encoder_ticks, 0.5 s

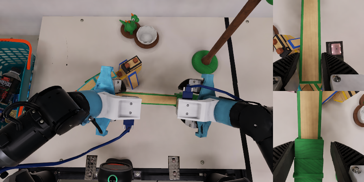R joints 8 66 -43 28 47 -97, 257 -156 129, 37 41 -83, 92 -5 39, 54. L joints -48 82 -68 0 54 53, 250 26 168, 32 -34 -88, -92 9 -37, 31. Camera 117 -22 690, 28 1 -96, 1 -100 0
2143,2799,1559,2367,2585,946,54,1498,2977,1270,2051,2662,2655,31

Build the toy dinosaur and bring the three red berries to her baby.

2146,2799,1557,2367,2584,950,57,1498,2972,1273,2052,2657,2654,0
